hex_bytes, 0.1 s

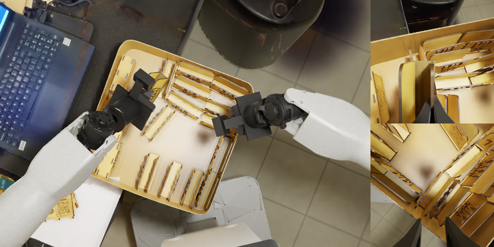R 123 1267 89, -41 91 -8, -28 -4 96, 24. L -82 1269 157, 48 75 46, 78 -12 -62, 3. Camera 1466, 0 100 7, 100 0 0

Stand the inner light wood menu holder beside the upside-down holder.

8537E98798727AB6B2BB382378A82189E77078BFFF
